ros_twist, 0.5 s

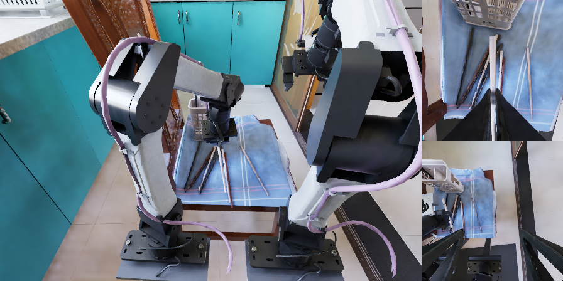R 279 -191 323, 49 0 -87, 1 -100 1, 90. L 312 34 111, 33 6 -94, 17 -99 0, 6. Camera -240 1 556, 78 8 -62, 7 -100 -4

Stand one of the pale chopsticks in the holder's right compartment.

right_twist: {linear: {x: 0.000, y: 0.000, z: 0.000}, angular: {x: 0.00, y: 0.00, z: 0.00}}
right_gripper: {position: 0.090}
left_twist: {linear: {x: 0.006, y: -0.001, z: 0.192}, angular: {x: 0.06, y: -0.53, z: -0.07}}
left_gripper: {position: 0.000}
